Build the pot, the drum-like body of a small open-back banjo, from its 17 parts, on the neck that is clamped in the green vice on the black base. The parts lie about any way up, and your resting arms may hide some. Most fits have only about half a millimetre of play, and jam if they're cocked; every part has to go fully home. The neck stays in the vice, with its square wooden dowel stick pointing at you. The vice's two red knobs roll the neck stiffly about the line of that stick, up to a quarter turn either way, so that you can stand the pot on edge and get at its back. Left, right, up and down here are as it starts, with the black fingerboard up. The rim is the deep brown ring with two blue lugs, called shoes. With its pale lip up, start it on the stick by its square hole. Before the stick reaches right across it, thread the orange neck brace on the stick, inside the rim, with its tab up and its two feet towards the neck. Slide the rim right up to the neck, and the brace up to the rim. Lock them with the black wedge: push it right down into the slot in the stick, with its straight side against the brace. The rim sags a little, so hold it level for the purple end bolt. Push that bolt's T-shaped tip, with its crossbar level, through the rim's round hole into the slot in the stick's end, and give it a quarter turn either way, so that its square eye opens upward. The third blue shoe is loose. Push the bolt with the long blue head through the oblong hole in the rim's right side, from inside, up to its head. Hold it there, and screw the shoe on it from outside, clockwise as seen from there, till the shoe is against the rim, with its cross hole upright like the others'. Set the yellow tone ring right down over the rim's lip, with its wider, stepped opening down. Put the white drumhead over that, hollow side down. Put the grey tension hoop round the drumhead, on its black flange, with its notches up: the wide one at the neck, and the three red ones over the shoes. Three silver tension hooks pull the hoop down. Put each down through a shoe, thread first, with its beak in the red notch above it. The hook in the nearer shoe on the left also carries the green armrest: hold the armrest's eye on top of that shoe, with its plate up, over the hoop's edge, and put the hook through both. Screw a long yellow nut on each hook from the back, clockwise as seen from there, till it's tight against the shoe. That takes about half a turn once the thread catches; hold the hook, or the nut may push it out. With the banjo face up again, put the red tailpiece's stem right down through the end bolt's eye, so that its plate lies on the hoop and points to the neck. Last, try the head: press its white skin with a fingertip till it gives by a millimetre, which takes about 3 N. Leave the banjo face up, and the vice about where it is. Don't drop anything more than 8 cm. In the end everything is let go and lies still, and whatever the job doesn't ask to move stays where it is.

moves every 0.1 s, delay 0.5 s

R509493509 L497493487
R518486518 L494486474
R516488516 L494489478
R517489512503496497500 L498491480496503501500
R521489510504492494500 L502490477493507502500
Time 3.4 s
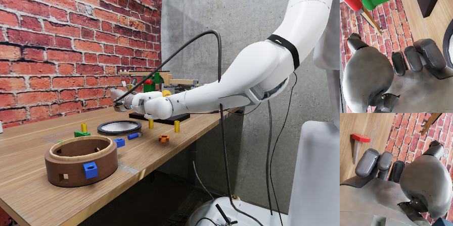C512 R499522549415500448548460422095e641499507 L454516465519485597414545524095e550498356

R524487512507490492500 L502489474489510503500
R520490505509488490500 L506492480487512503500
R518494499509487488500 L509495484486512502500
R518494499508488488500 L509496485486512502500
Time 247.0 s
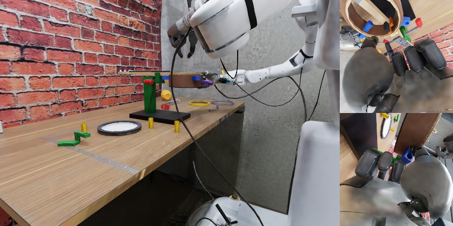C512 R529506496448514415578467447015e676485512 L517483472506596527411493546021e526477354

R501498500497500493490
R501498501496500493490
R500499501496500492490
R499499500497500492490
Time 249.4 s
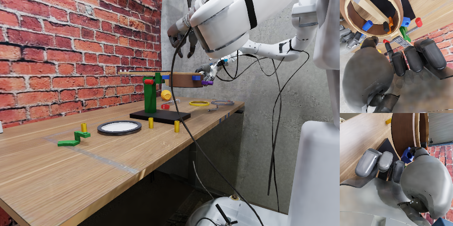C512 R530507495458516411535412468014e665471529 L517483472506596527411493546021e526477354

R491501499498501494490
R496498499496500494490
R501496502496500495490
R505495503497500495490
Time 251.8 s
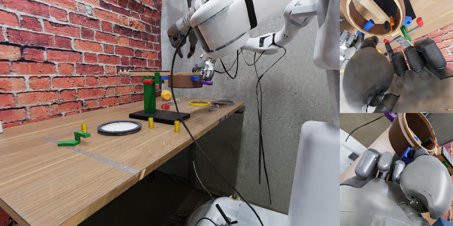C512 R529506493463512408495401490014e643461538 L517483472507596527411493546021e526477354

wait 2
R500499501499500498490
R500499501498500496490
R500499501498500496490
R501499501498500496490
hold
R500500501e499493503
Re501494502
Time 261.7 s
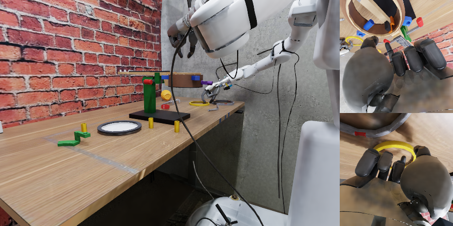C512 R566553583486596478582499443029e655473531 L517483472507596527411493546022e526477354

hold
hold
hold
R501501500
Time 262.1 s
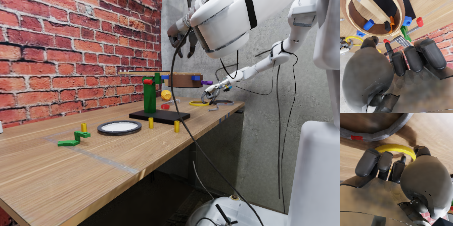C512 R565555583486596478582499443029e654474531 L517483472507596527411493546022e526477354

R502501500
R502500500
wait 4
R500500500501500501472
R500500500501500501472
hold
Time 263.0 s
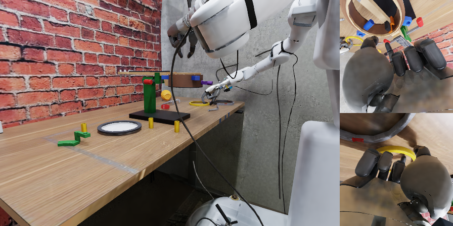C512 R566556583486596478582499443029e654474531 L517483472507596527411493546022e526477354

hold
hold
hold
R501502500
R500502500
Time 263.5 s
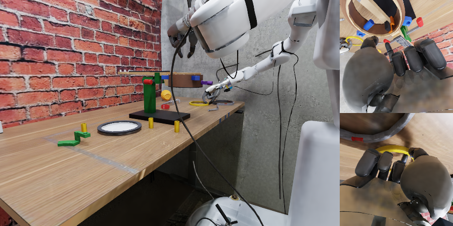C512 R566556583485596478582500443006e654474531 L517483472507596527411493546022e526477354

R500502500
R501502500
R501502500
R501502499
R501502499
hold
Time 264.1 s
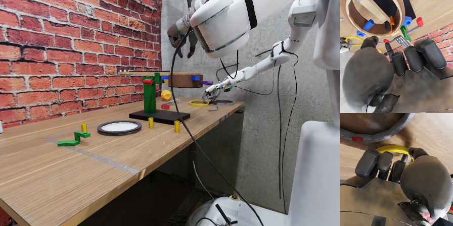C512 R566556583485596479582501443006e655474531 L517483472507596527411493546022e526477354

hold
hold
hold
hold
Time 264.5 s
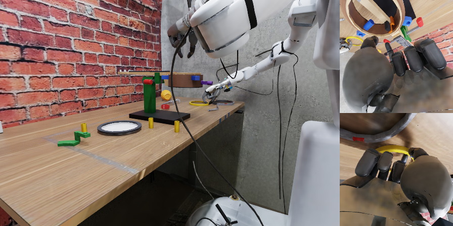C512 R566556583485596479582501443006e655473531 L517483472507596527411493546022e526476354

hold
R500486499 L499498495497504501500
R500471499 L498495490493509502500
R499467500 L495492490494508503500
R496469493500497500497 L494491490495508503500
R494470485499494499497 L495492489494510502500e495478483
R492467483500493499497 L493491488494509502500e496477483
R489469481500492500497 L492490487496509501500
R487473475499491500497 L494489487497510500500
R486474472499490500497 L493491485497510499500
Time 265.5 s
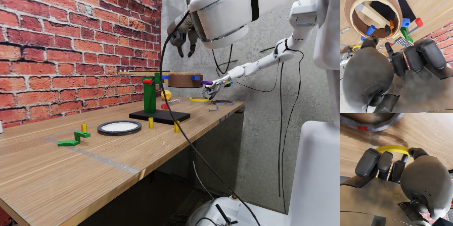C512 R566547582485596478582500443006e661470531 L518482469508598518417496556022e524472349

R490481483500494501497 L494494490499506500500
R489482484499494501497e498504499 L494494489500506498500
R488480477498492501497e496506499 L498494486500509496500
R483474471498490502497 L494491483500509495500
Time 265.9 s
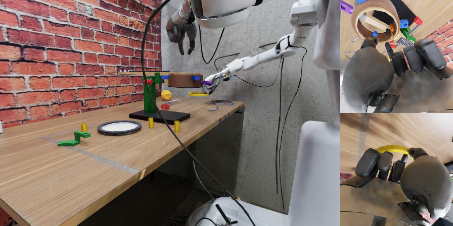C512 R563537575490596475587497451006e664465532 L517479464509599509427500568022e523465343

R488480483500494502497 L494494489500505497500
R488481483500494502497 L495494489502504496500
R488481476499493502497 L499494485504507493500
R485476470498491502497 L496492482504508492500
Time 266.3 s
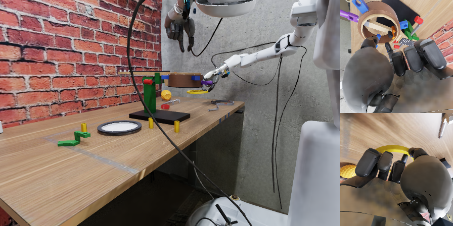C512 R560531566494596472592495461006e664464533 L517477460512599506436504577022e525462338

R491484481499494501497e495506499 L495496489503504495500
R490484482499494502498e495507499 L496495490504503495500
R488480475498493503498 L500494487506505493500e508504493
R485475469498492503498 L497492484506505492500e509505493
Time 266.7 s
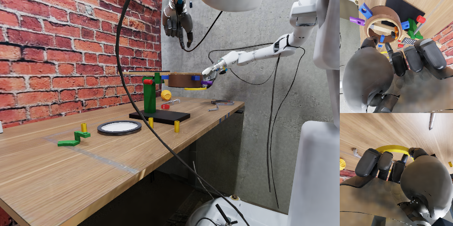C512 R556524558495595470595495470006e663464533 L517474454519598506445506584022e528461334

R490483481499495502498 L497496489503503495500
R491485481499495502498 L497496490505502495500
R490482475498493501498 L500494488507504493500
R487477468497492502498 L498494485508504491500
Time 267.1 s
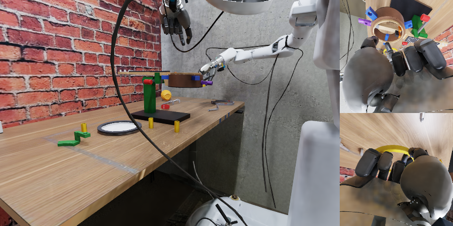C512 R552518547497594467598496480006e661465533 L516470449529595510454504589022e531463332

R491484480498495502498 L498496490505502494500
R492485480499495502498 L498500496e503496495
R491482474498494502498 Le501492495
R488477467497492503498 L500502499
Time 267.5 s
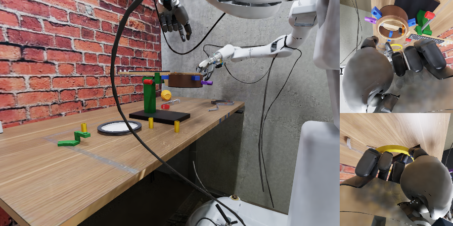C512 R549513540498594465599497487006e660465533 L516468445536592515459502591022e533464330

R492485480499495502498 L501502500
R492485480499495502498
R491483474499494502498
R489479466499492502498
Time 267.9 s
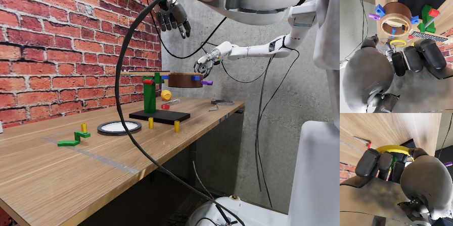C512 R546507530500593462600498495006e657466534 L515466442542589519461499592022e535466330

R493485478499495501498
R493486478500494502498
R493486472501493501498
R491482464502491502498
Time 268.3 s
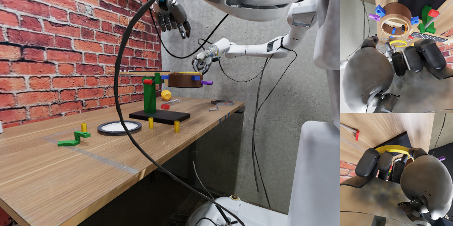C512 R542502521501592460600500502006e654467534 L515466441542589519461499592022e535465329

R494486478501494502498
R495488477502494502498
R494488471504492501498 Le500495497
R493485462505490502498 Le500495497
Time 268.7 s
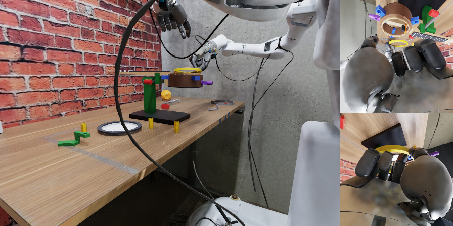C512 R540497511504591459599500510006e651468535 L515466442542589519461499592022e535465329

R495488476503493502498e489493504
R496491477504494502498e490492505
R496494476505493502498
R496492472504492503498
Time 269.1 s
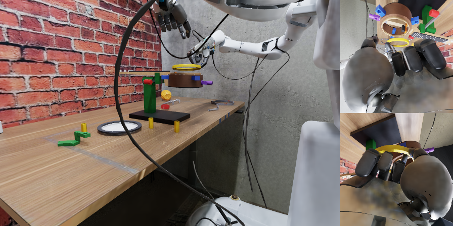C512 R537493499508593463598500521006e645468535 L515466442543588519461499592022e535465329

R496494477504494503498
R497495483503496502498
R499500489502497501498e496494503
R499505495e500493503
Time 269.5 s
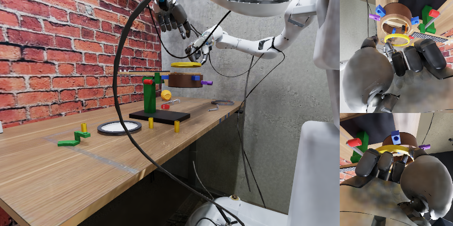C512 R535490490509594468596501529006e641468536 L515467442543589519461499592022e535464328

R500507498
R500506498
R500505498
R500506498500499501498
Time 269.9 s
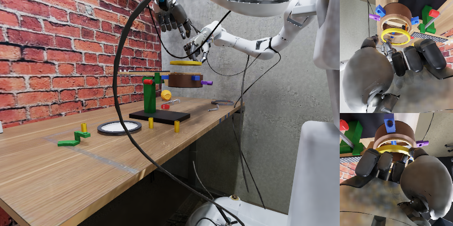C512 R534489482509596473593502536006e636468535 L515467442543589519461499592022e535464328

R500506497
R500503498
hold
R499498499
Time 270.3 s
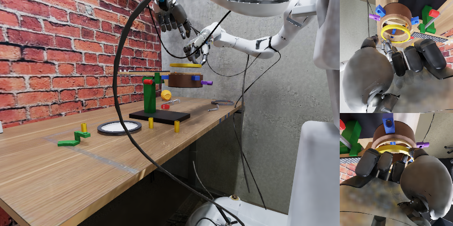C512 R534492481509596475593501537006e636467536 L515467442543589519461499592022e535464328

R499498499
R500498499
R500498500
R500497500
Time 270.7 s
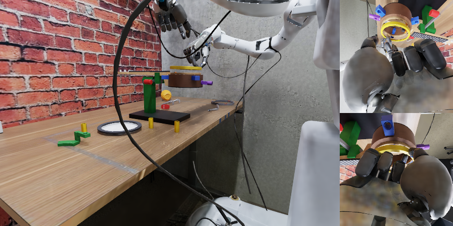C512 R534495481509596475593501537006e636468535 L515467442543589519461499592022e535464328

R499497500
R500498500
R500498500
R500497500
R500497500
R500498500
R500498500
R500497500
R500497500
R500498499
R500498500
R500498500
R499497500
R500497500
R500498500
R500498500
R500497500
R500497500
R500497499
R499498497500499496498
R498499494500499492498
R497497495500500495498
R498496498
R500497500
R500497500
R500497500
R500498499
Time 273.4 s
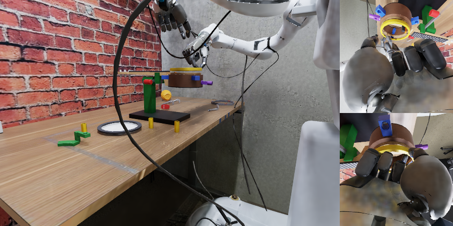C512 R534495479515596475592495538006e633468535 L515467442543589519461499592022e535464328

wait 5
R500499501
R500500502500500499498
hold
Re501496502
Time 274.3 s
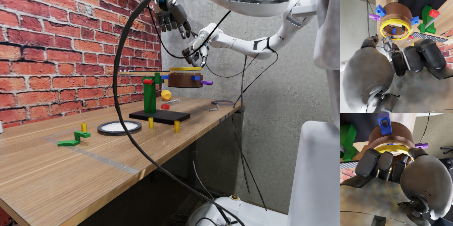C512 R534495479516596475592495538006e632468535 L515467442543589519461499592022e535464328

Re501496502
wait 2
R500501500
R500503500
R500504500
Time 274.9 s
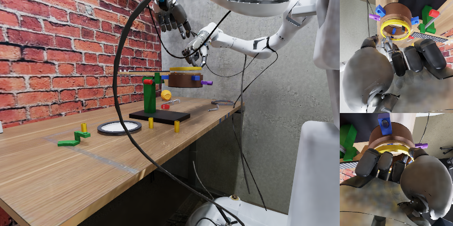C512 R534495479516595475592494538006e632467536 L515467442543589519461499592022e535464328

R500505500
R500505499e503495503
R500505499e503494503
R501504501
R501503500
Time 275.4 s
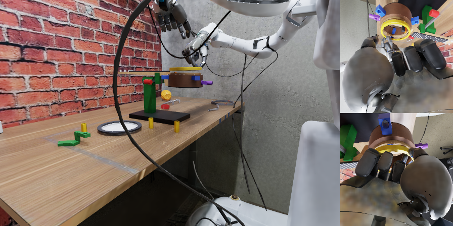C512 R534495479516595475592494538006e632467536 L515467442543589519461499592022e535464328

R500504500
R500505500
R500505500
R500505500
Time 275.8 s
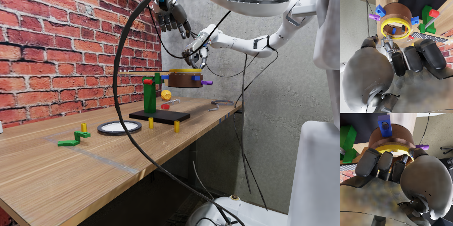C512 R534497479516595475592494538006e633466536 L515467442543589519461499592022e535464328

R500503500
R500503500
R500502500
hold
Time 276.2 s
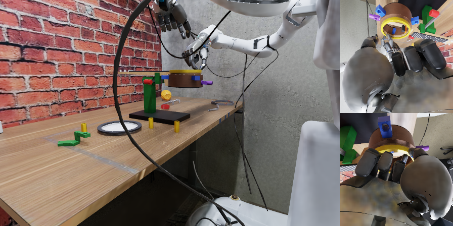C512 R534498479516596475592494538006e633466536 L515467442543589519461499592022e535464328

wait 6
R500501500500501500514
R500501500500501501509
hold
hold
R501498500
R500498500
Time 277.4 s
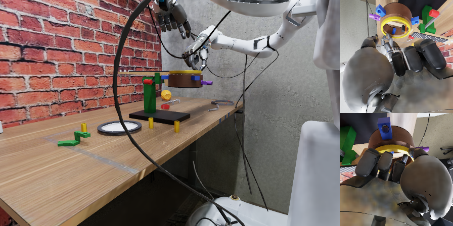C512 R534498479516595475592494538006e633466536 L515467442543589519461499592022e535464328

R500498500500500500507
R500498499500500500507
R500497499
R500495499
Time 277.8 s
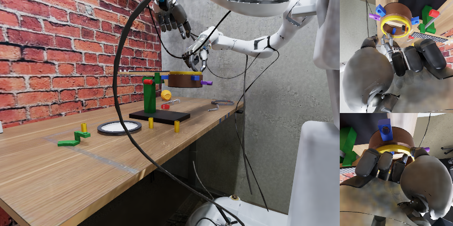C512 R534499479516596475593495537010e634466536 L515467442543589519461499592022e535464328

R500490500
R500487501
R500482501
R500479501
R500486501
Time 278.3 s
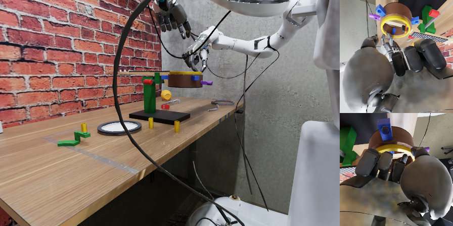C512 R534499479516595475593495537015e634466536 L515467442543589519461499592022e535464328

R500494501
Re499495502
Re499495502
hold
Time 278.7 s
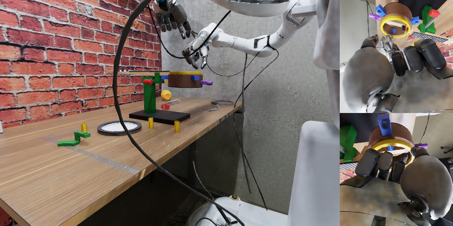C512 R534493479516595474593494537015e633465537 L515467442543589519461499592022e535464328

hold
hold
hold
hold
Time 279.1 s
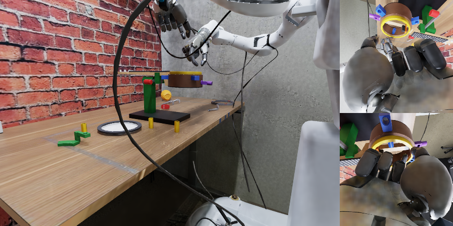C512 R534492479515596475593495537015e633463538 L515467442543589519461499592022e535464328

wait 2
R497485501499499501500 L491512499498495499512
R494471503498499502500 L483523498496490497512
R492468506 L482525498495489496506
R488469510498500505500 L484523498496490497500
R484469512496500507500 L483522498497490498500
R482468514495501508500e492490503 L483523497497489497500
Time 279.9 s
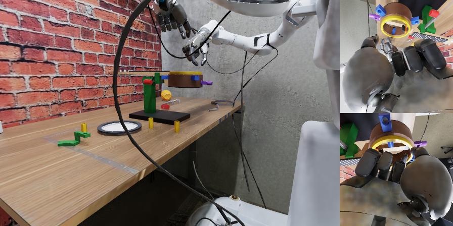C512 R534490479516595474593495537015e633462538 L514468442542589519459500591027e536464328

R487478510496501505500e496490503 L489515498498493498500
R486480512496501506509 L490516498498493498500
R483477514494501508509 L486519498498490498500
R480471516493502509505 L483524497498489497500
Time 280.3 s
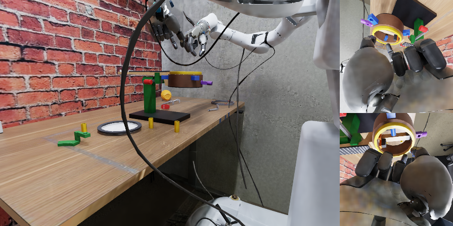C512 R530477482510595471592502538015e630459539 L507478441543588520446507584032e539465326

R486479512495502506500 L490516498499493498500
R485479512495502507500 L489517498499492499500
R482476513493502509500 L484521497499489499500
R479471516491502510500 L483525496499488498500
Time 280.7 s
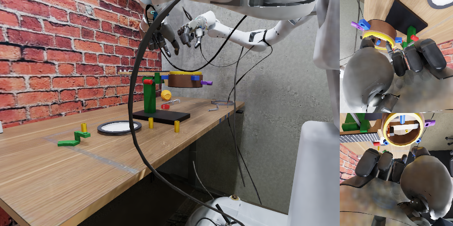C512 R525469485503594465592512537021e628457540 L502484440543587522438511577032e541466324

R487482511495501506500 L491515498500493499500
R487482512494502506500 L490516498500493499500
R484476514492503508500 L484521497500489500500
R482474516491503509500 L483525496500488500500
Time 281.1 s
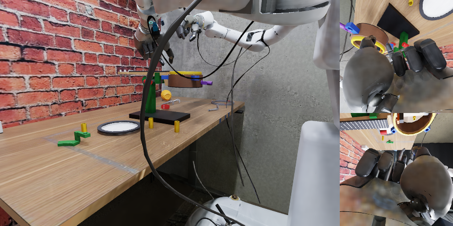C512 R519460490492590457591524534023e624457539 L496492439542587526428514568032e544469323

R482474516491503509500 L486526495500488500500
R481473517489504509500 L484527495500487500500
R483476515490503508500 L487525496501488500500
R491487508495502504500 L487526496501488501500
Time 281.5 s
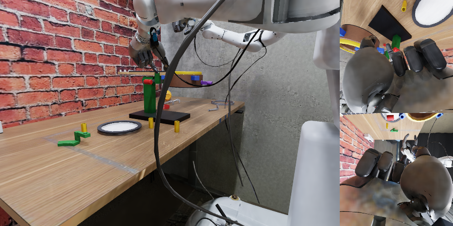C512 R513452494482584449588537529023e620458538 L490499438539587531420515558032e548471322

R497496503 L484529494502486502500
L489524495501489501500
L491525495501490502500
L486527496502487505500
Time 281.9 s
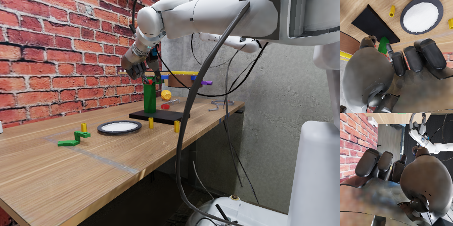C512 R506441500470574439584551519023e615458536 L483509436532587538411514543032e552475322

L491524496502490502500
L494526498501491502500
L489525498501490504500
L493527499502490503500
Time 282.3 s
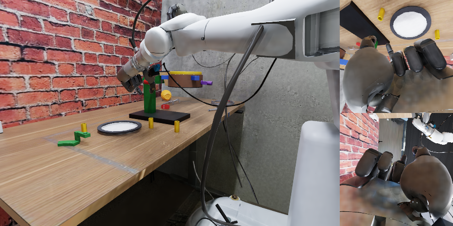C512 R504439501467571438583553517023e613458535 L476519434522587544404510527032e558480322

L496518500501494502500
L498514503500497501500
L498512505
L498511506501498500500
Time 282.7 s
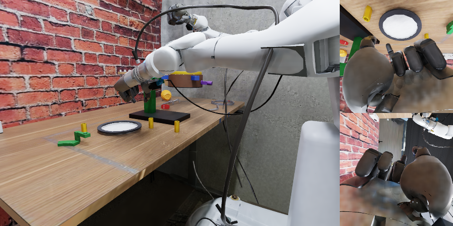C512 R504439502467571438583553517023e613458535 L471528432509587548401503512032e563485324

L498509505
L499507505
L498506504
L498505504500499501500
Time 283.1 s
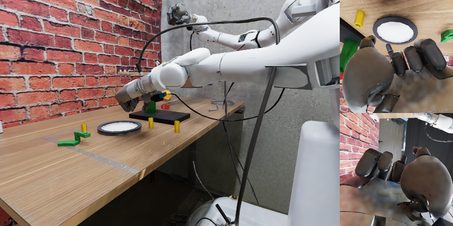C512 R504439502467571438583553517023e613458535 L470537433503587549400501505032e566490327

L498505504
L499504505
L499502503
L499499502
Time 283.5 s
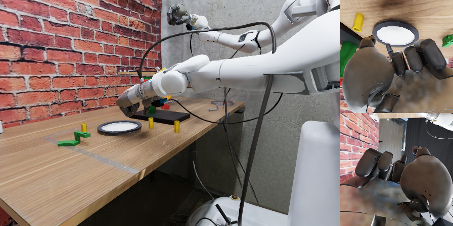C512 R504439502467571438583553517023e613458535 L469541434502587550400501503032e566491329

L499499501
L498499501
L498499501
L499498501
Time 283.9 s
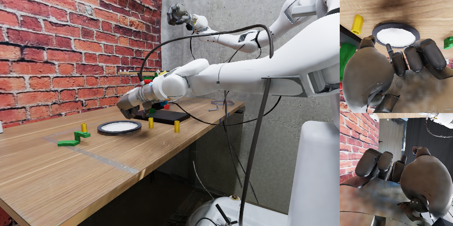C512 R504439502467571438583553517023e613458535 L469542435502587550400500503032e565492330

L499498501
L499498501
L499498501
L499498501
L499498501
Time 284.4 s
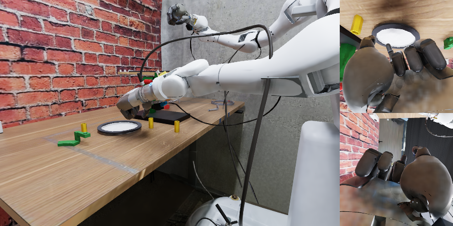C512 R504439502467571438583553517023e613458535 L469543435502587550400500502032e565492331

L499498501
L499498501
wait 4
L500510507500499500500
L501519512
L503520511
L502517509500499500500
L500514508
L503514508
L502512506
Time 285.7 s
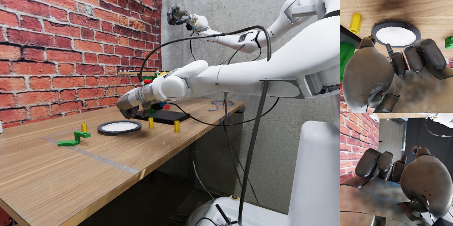C512 R504439502467571438583553517023e613458535 L468545438500587550400500501032e565494333

L501506504
L501506503
L501506503500499500500
L501508504
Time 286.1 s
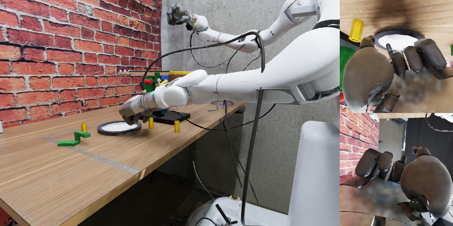C512 R504439502467571438583553517023e613458535 L469550440500586550400499500032e565496336

L501508504
L501508503
L501505502
L501503501
